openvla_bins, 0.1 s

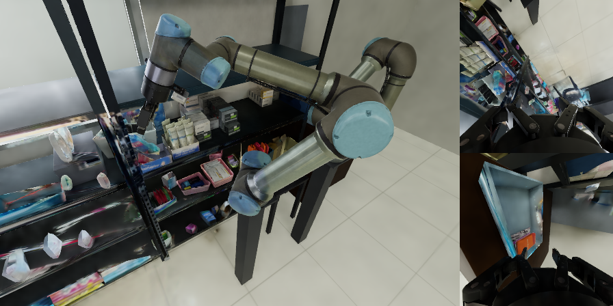R 811 -321 1621, -19 -20 96, -23 -94 -24, 61. L -269 -87 690, -46 68 57, 0 64 -77, 88. Camera 785, 1 -77 -64

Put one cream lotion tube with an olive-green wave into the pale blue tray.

128 125 124 128 129 129 185 128 128 128 128 128 128 255
